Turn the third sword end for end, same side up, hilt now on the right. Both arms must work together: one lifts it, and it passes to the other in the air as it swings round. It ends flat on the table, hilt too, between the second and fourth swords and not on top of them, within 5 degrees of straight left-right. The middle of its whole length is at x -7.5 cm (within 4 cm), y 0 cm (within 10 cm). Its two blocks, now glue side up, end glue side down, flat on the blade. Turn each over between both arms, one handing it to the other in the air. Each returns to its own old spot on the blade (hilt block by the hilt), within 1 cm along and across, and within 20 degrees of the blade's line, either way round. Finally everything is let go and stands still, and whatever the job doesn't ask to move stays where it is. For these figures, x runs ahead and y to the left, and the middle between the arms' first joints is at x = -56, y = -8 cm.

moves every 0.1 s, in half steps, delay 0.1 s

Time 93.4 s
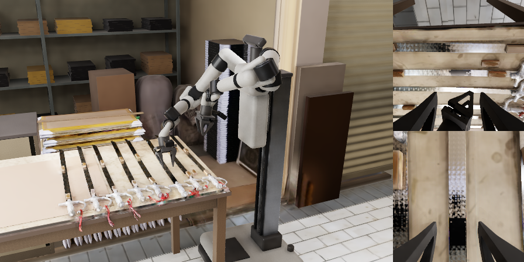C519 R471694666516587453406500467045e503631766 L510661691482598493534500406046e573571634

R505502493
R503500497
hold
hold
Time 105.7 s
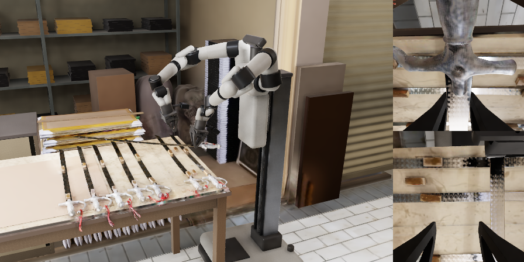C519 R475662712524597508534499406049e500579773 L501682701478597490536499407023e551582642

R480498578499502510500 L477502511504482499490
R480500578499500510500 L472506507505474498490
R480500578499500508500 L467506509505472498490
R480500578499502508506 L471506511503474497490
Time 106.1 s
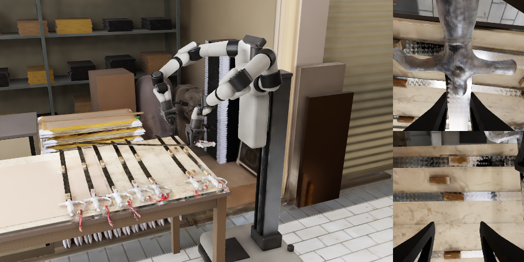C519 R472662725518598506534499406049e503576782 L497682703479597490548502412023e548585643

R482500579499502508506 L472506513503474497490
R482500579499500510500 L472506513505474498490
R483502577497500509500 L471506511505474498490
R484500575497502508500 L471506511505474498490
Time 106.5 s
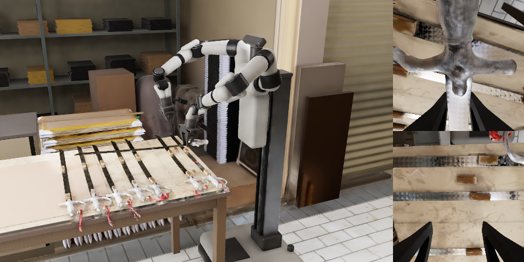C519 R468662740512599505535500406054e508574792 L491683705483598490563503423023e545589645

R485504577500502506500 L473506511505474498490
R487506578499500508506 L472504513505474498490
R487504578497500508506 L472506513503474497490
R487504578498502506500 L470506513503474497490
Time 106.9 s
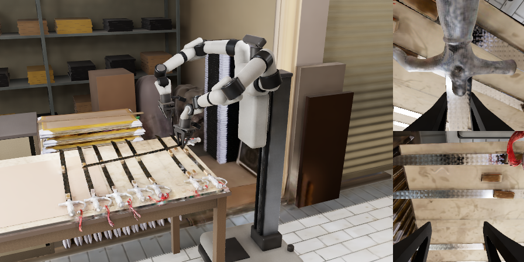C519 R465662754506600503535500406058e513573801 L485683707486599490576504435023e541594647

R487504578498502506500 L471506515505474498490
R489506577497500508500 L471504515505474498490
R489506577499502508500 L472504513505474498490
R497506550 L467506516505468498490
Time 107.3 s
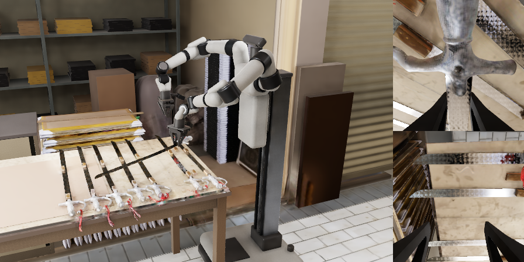C519 R462662768501600500535500406059e517573807 L479684709489599490587505451023e538599651

R500504519 L462506518506464496490
L458506521508462496490
L460506524508462496490
L460508524508462496490
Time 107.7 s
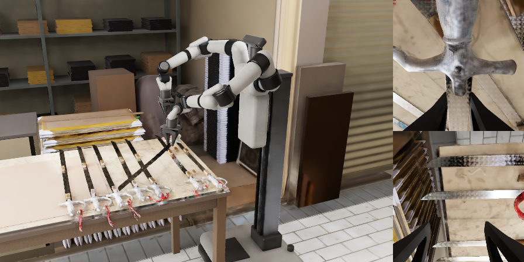C519 R462662773499600500533501406059e519573810 L470684711493599492597505475023e533604657

L460508524508462496490
L460506524508462496490
L461506524508462494490
L461506526508462494490
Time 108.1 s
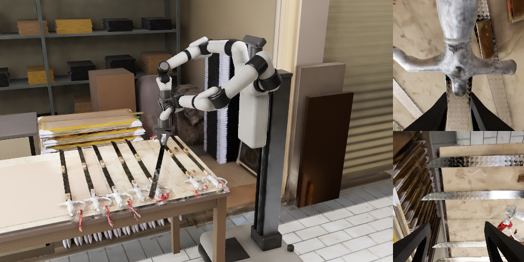C519 R462663773500600501533501406059e519573810 L461685713496600495600504503023e528609667

L462506529508462496490
L466514528508468496490
L470522525507472498490
L484536515503484499490
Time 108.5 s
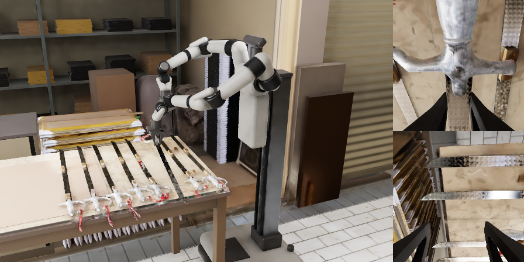C519 R462663773500600501533501406059e519573810 L453687717500600500596500528023e525612678

L499544510
L501542509
L499528508
L497520508
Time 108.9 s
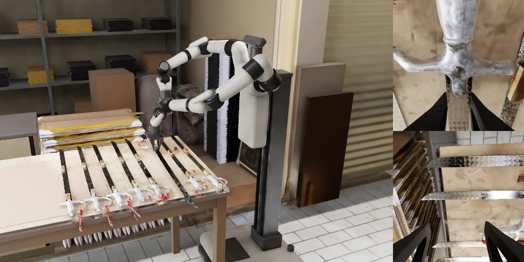C519 R462663773500600501533501406059e519573810 L452695717502600500594498534023e524615684

L495516507
L499516510
L500516506
L499514504
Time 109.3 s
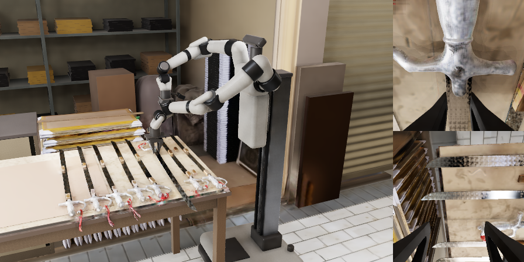C519 R462663773500600501533501406059e519573810 L452698718502600500594498534023e524617686

L500512506
L499510508
L499512508
L497510508
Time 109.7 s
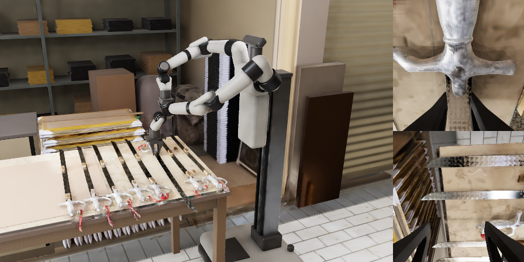C519 R462663773500600501533501406059e519573810 L451700717501600499594499534023e524617686

L499508508
L500502511
L501502509
L502504507
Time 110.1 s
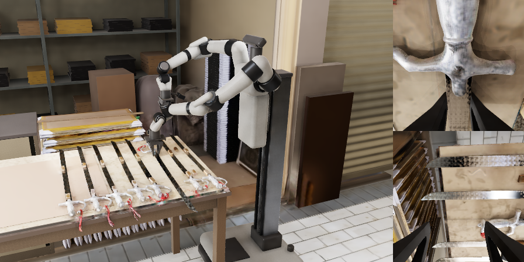C519 R462663773500600501533501406059e519573810 L451701717501600499594499534023e524617687

L500504506
L502502507
L501502509
L501502504
L501502504
L502502505502502501520
L502502505502502501520
L500502500500500500518
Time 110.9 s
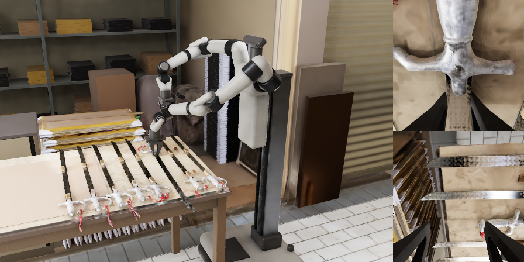C519 R462663773500600501533501406059e519573810 L451701718500600500594500533031e524618687

L501502492
L502502494
L501502496
L501500496
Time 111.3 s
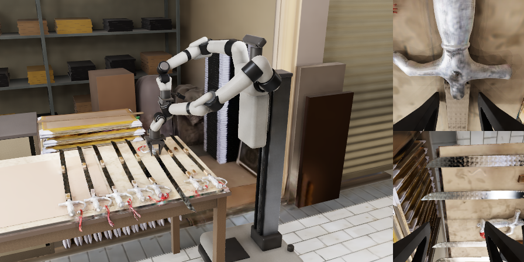C519 R462663773500600501533501406059e519573810 L451701718500600500594500533041e524617687

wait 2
L499478496
L501454496
L506432489504498501500
L513428477506496500500
L513452471
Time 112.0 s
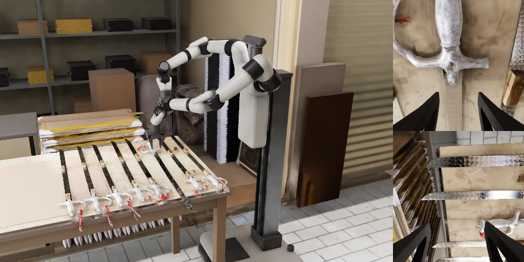C519 R462663773500600501533501406059e519573810 L452691720500600504595499532041e525615681

L518474468515492499500
L530480477530488498500
L534484463534484500500
L538492454533482497500
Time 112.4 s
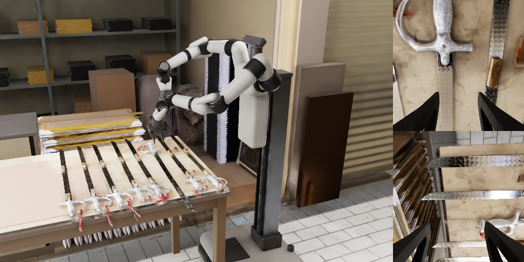C519 R462663773500600501533501406059e519573810 L456682717499598519593494535041e529616668

L543494462534484495500
L540492465533486497500
R506510483 L541490468535486498500
R513522469 L542492466535486498500
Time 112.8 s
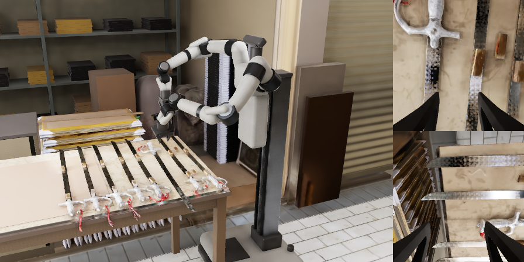C519 R461663773499600500534501406059e519573809 L463679711497590543589483542041e539624653

R521534452 L538496471530486498500
R526538446 L534496476528490499500
R523534449 L529494485523492500500
R523536449 L528494482522492497500
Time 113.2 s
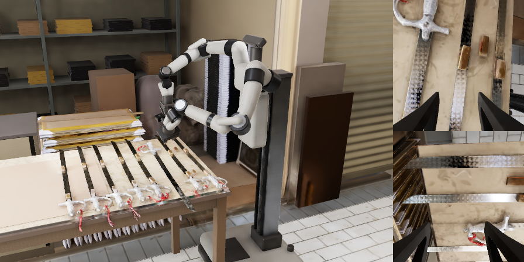C519 R465670762499600500534500406059e517576807 L470676705493578562585472545041e553634645

R521538446 L529492483526492499500
R525538449 L528492482523492500500
R525536449 L529496483522492497500
R525538449 L531490486526492499500
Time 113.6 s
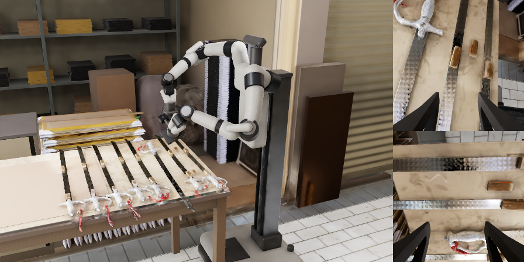C519 R468676753498600500534500406059e513579805 L474674702489568573582465545041e561639643

R526536450 L527490484523492500500
R527538448 L533494486524492498496
R525540447 L534492487527492497500
R526538452 L529492485524494498500
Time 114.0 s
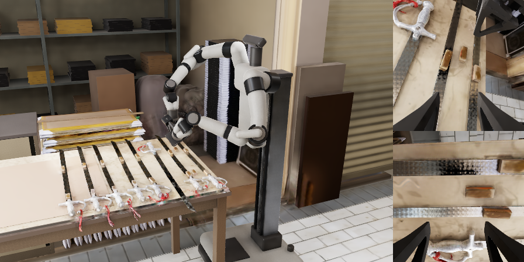C519 R472683742498600500534500406059e509583801 L479671699484554582580458543039e570644642

R520552469 L530492487524494498500
R512566485 L530486487527492501500
R508568494 L528490487523494500500
R506538500 L535494485527492497500
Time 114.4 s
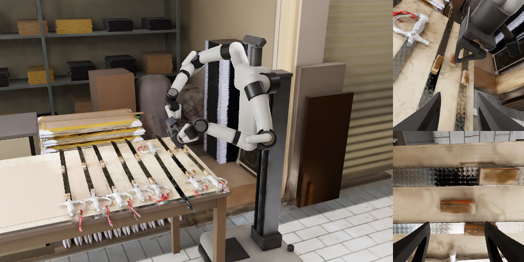C519 R476693735499600500534500406059e506590797 L484668695479539589577450540038e580650644

R503510499 L538482482534490500500
L527492489522494499500
R495498502 L525498494520496499500
R494500504 L525486490521494501500
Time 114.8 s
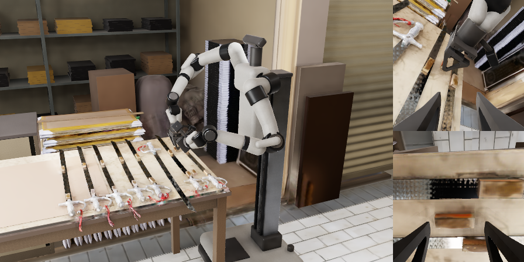C519 R477697735500600500534500406059e505593796 L489666692474522594574442534038e589654647

R497498503 L524486485522492499500
R497500503 L518494498515498499500
L513494498513498500500
L513490494512498502500
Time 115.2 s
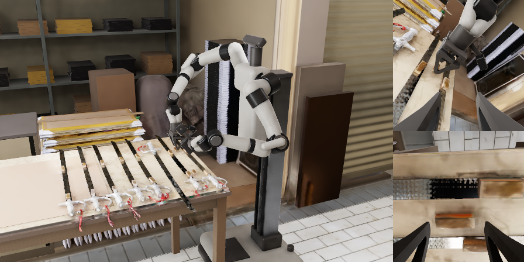C519 R477697735500600500534500406059e505593796 L493665689470513595573439531038e594656649

L513492494513496500500e518502504
L511490498510498501500
L508494494508496501500
L509496493506496500500
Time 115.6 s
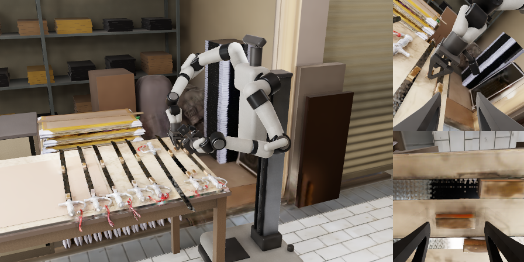C519 R477697735500600500534500406059e505593796 L495663688468505595572437527038e596657651

L510494495508498501500
L510494497508500501500
L504494499
hold
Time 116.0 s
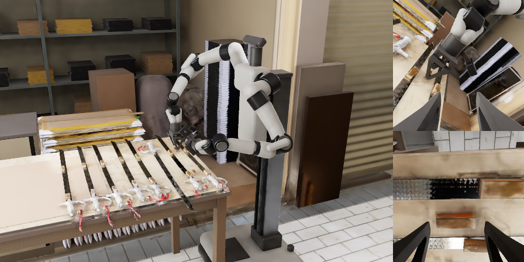C519 R477697735500600500534500406060e505593796 L496663687467501594572435526038e598658652

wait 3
R497504501
R495510502
R496518501
R501522496
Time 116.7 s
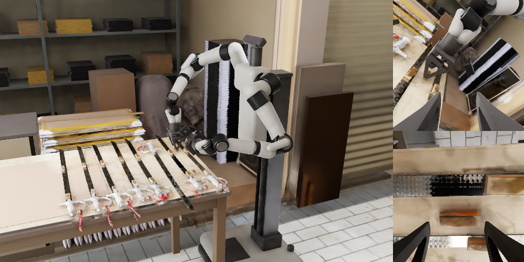C519 R475698736499600501533501406060e505593796 L496662687467500594572435525038e598658652

R508518496
R508510496
R503504497499500497475
R503504499499500497475
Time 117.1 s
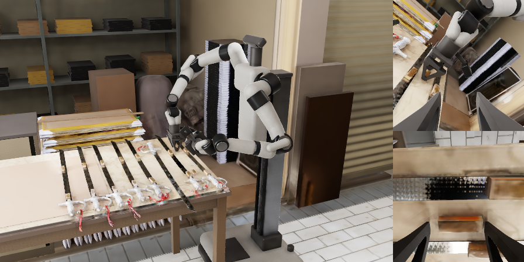C519 R475700736499600501534501406054e504594795 L496662687467500594572435525038e598658652

R503502499500498500487
R504502499500498500491
R504502501500500500491
R502502501501500498491
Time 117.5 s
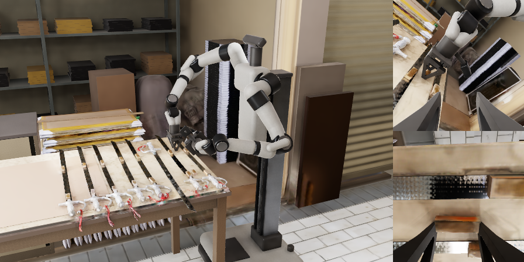C519 R475700736499600500534501406045e504594795 L496662687467500594572435525038e598658652

hold
R504502499
R504482499
R503460499
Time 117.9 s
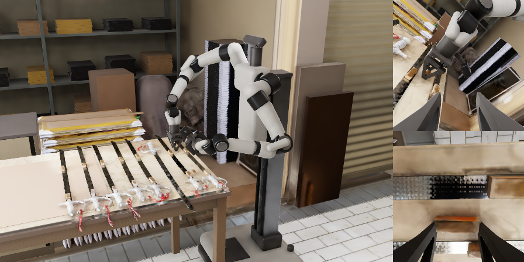C519 R475700736499600500534500406045e504594795 L496662687467500594572435525038e598658652

R504444489491504495490
R497438486486508491490
R502452477478512484490
R506462466471514479490
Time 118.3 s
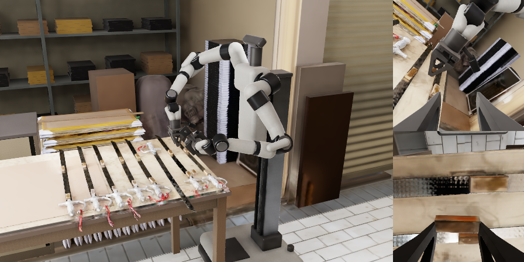C519 R478692733507600493531491405045e506591797 L496662687467500594572435525038e598658652

R510470467470514477490
R511476470471516475490
R515478469471516475490
R514476467471514475490
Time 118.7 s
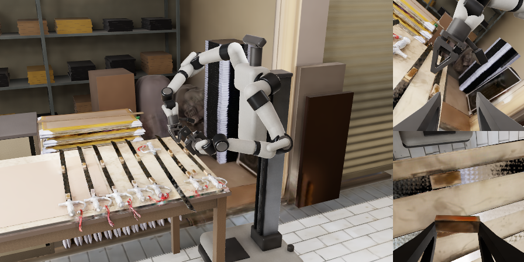C519 R481686725521594471519467407045e506592798 L496662687467500594572435525038e598658652

R514474467471514475490
R511474468473514475490
R514474467471514475490
R510474465470516477490
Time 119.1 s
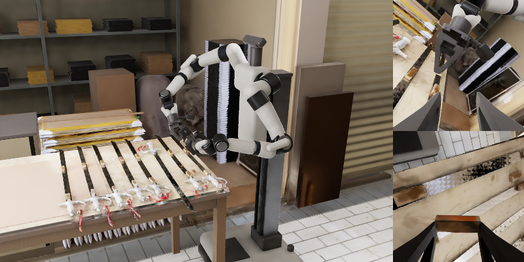C519 R484681718533581451503447415045e506595799 L496662687467500594572435525038e598658652

R515474465471514475490
R515474465471514475490
R510474465471514475490
R514472462469514474490
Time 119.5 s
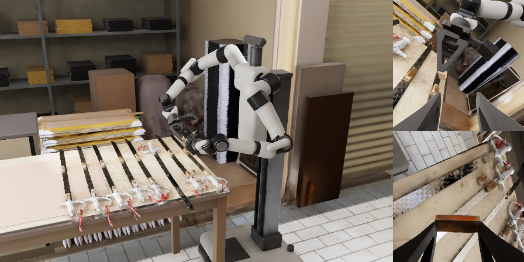C519 R487676712540562433485432428045e506600800 L496662687467500594572435525038e598658652

R513472464469514474490
R513472464471514475490
R511472464471514475490
R511472464468514476490
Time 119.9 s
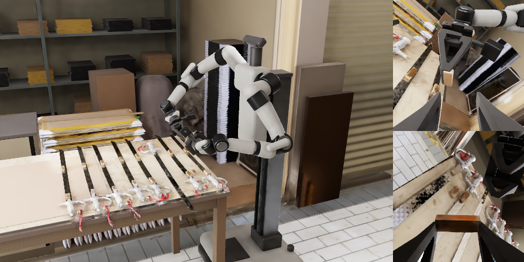C519 R490671704542539418466423446045e506607799 L496662687467500594572435525038e598658652

R512472466468514476490
R515474465471514475490
R513472464471514475490
R512468462469514474490
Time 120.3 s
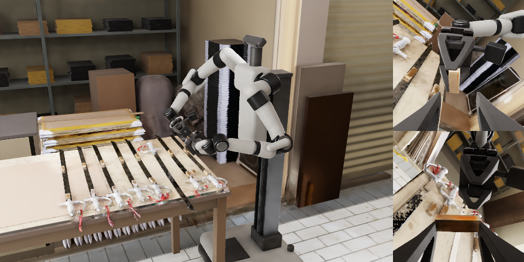C519 R493667697538515409448421466045e507615798 L496662687467500594572435525038e598658652

R506478477480508484490
R501490492494502494490e506516502
R494490500e502506505
R495496502
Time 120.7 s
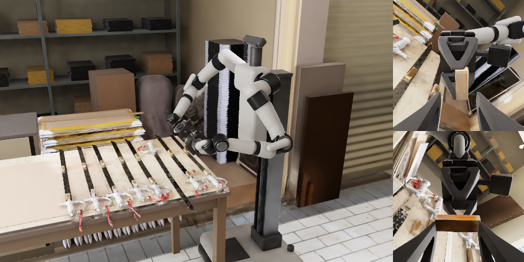C519 R495663693534500406440423478045e508620797 L496662687467500594572435525038e598658652

hold
hold
hold
L499500510
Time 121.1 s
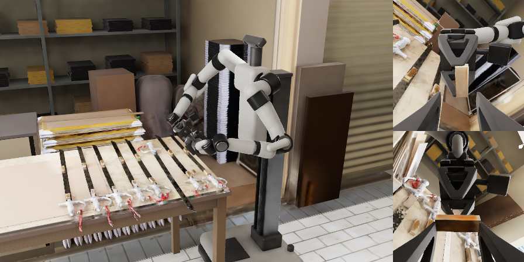C519 R494663693534500406439424478045e508620798 L496662687467500594572435525038e598658652

L498498518
L496498524
L494500528
L496500524
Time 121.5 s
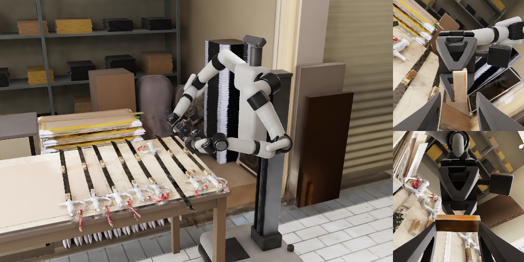C519 R494663693534500406439424478045e508620798 L496661690467499594573436525038e598659653

L496500518
L496502516
L499504510
L499502510e501496492
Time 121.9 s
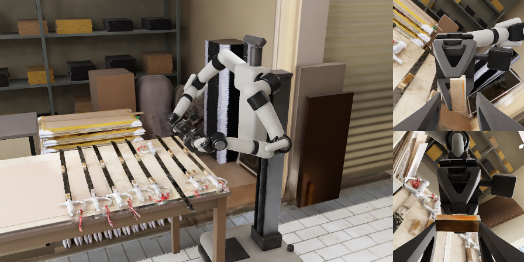C519 R494663693534500406439424478044e508620798 L495661692467499594573436525038e597659654

L497504514e501494492
L498504516
L495502507
L496500505
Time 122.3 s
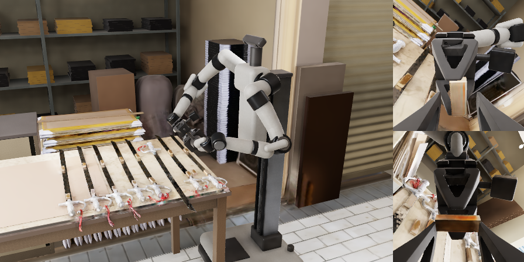C519 R494663693534500406439424478044e508620798 L495661694467499594572435525038e597659653

L497500503
L499502504498498499470
L499502502498500499470
L501500503498500499483
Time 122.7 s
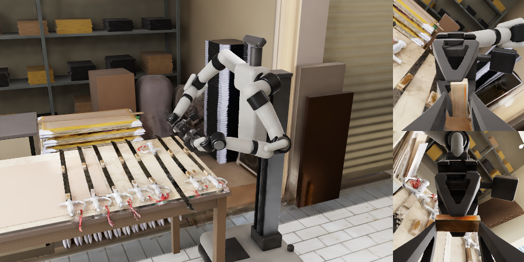C519 R494663693534500406439424478044e508620798 L494661695466500594572435526020e597659653

L501502503500500500494
L499502502500500500494
L499500502500500500493
hold
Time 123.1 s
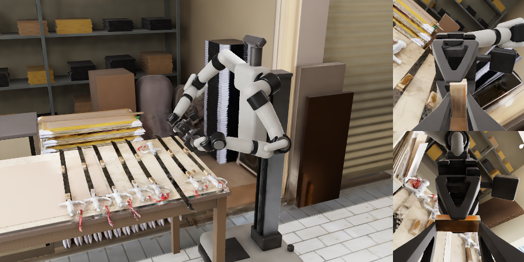C519 R494663693534500406439424478044e508620798 L494661695466500594572435526015e597659653

hold
hold
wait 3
R500500500499500502519
R500500500500500500519
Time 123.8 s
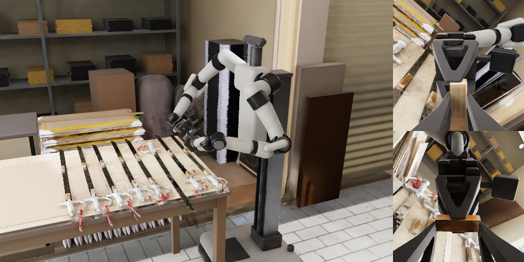C519 R494663693534500406439424478047e508620798 L494661695466500594572435526015e597659653

R500500500500500500514
hold
hold
hold
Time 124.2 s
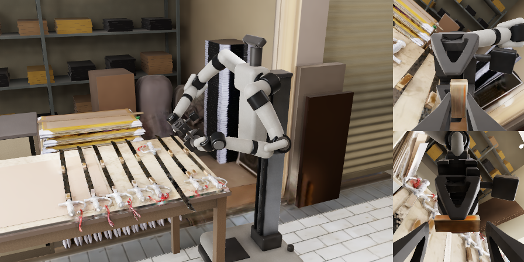C519 R494663693534500406439424478062e508620798 L494661695466500594572435525015e597659653

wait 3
R497500509 L503502491
R493500519 L507502481
R488500534500500500496 L501508468485504499490
R481502548 L495516460473510499490
R474502561500502500475 L488520457466512500490
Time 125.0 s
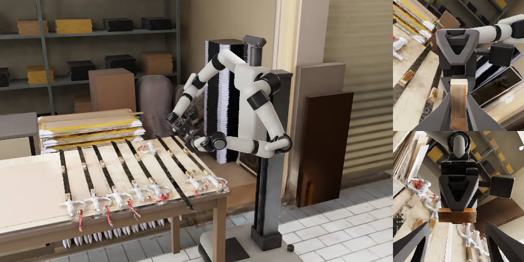C519 R494662698535500406439424477060e509619799 L495662692468505595572437528015e597657651

R471502568500502500477 L488522457463512502490
R479502546500502500489 L494514476478508501490
R493504519e509506512 L491514471477508500490
Re508512507 L491520467470512500490e473452456
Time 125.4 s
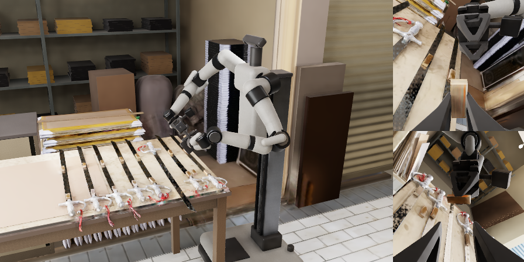C519 R488662708534500406440423478034e510617802 L493666685474524593575444535015e592649641

R506504500 L486522455464514500490e468442452
R502504501 L483518452461514501490
L485520454461512501490
L486518455463514502490
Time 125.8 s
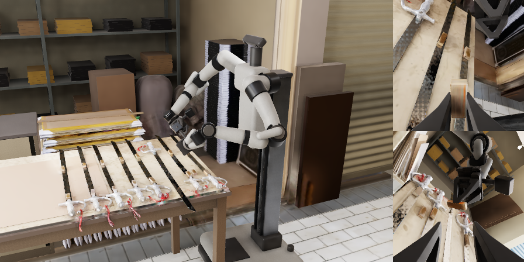C519 R489663708534500406440423478034e510618803 L490671678482547587578453541015e587640634

L486518455463514502490
L485520452463512502490
L485518454464512500490
L486518455464512500490
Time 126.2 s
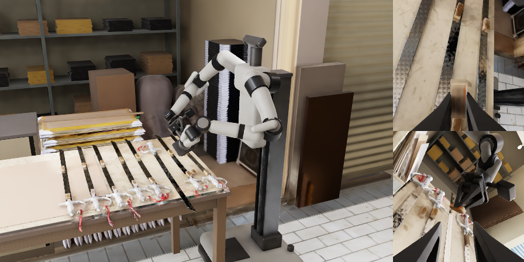C519 R489663708534500406440423478034e510618803 L488675670489568573582465545015e581632630

L485516454463514502490
L485518452463514502490
L485518452462512499490
L484516456464512500490e470460496
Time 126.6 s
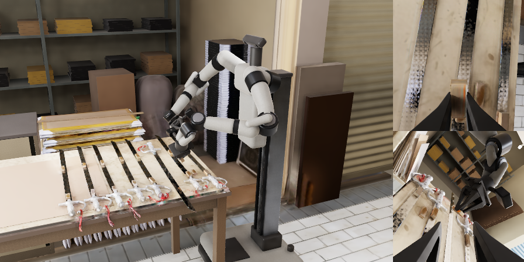C519 R489663708534500406440423478034e510619803 L485680661495585553586477545015e576625628

L484514456464512500490e472460496
L480514455463514504490
L478514456463514504490
L481516459465512502490
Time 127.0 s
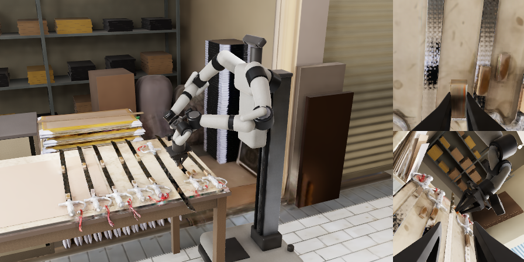C519 R489663708534500406440424478035e510619803 L483685650499597526590490541015e570619628

L484516462466512500490
L484514467470512500490
L487508476478508501490
L492510487487504500490e485488505
